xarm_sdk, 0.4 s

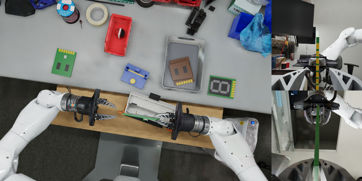R 368 -66 214, 0 97 26, -100 0 0, 4. L 368 95 213, 0 -97 25, -100 -1 0, 29. Camera 419 25 1004, 6 1 -100, 15 -99 0
right.set_servo_cartesian([368.1, -66.2, 214.0, 0.6, 74.9, 90.5])
right.set_gripper_position(49)
left.set_servo_cartesian([368.4, 95.3, 212.5, -0.3, -75.2, 90.6])
left.set_gripper_position(323)

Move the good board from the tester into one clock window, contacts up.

right.set_servo_cartesian([367.8, -65.6, 213.7, 0.9, 74.9, 90.8])
right.set_gripper_position(0)
left.set_servo_cartesian([368.1, 63.9, 224.4, 1.5, -75.1, 88.3])
left.set_gripper_position(200)
